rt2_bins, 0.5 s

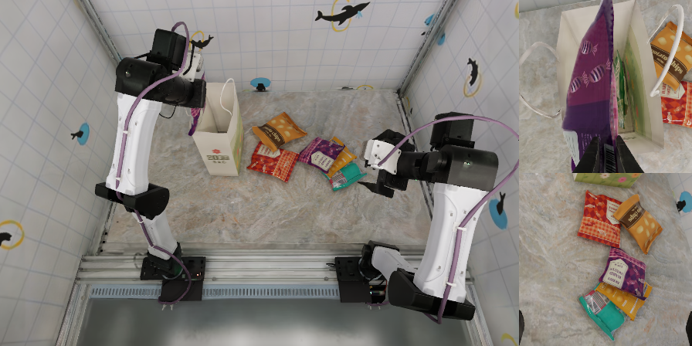R 182 -237 349, 49 53 -69, 87 -26 42, 96. L 368 190 389, 59 -12 -80, -19 -98 0, 9. Camera -174 0 943, 49 3 -87, 1 -100 -3

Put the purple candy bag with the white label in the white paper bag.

0 128 128 128 128 128 128 0 141 128 86 123 153 131 255
